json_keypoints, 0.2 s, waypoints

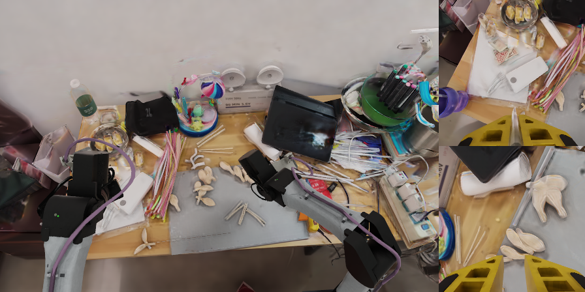R 387 -115 135, 63 -11 -77, -72 -47 -52, 16. L 274 323 337, 57 24 -79, 41 -91 2, 5. Camera -49 50 1061, 50 -3 -87, -6 -100 0
{"right": {"points": [311.8, -102.2, 227.4, 400.4, -106.7, 144.5, 374.4, -123.6, 125.6]}, "left": {"points": [205.9, 294.2, 431.5, 279.0, 311.7, 337.2, 268.8, 334.4, 336.8]}}

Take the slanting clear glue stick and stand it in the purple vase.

{"right": {"points": [356.4, -138.1, 229.7, 414.6, -150.3, 124.0, 381.1, -157.3, 112.5]}, "left": {"points": [185.8, 336.1, 434.6, 252.0, 368.5, 339.4, 240.9, 385.1, 339.4]}}
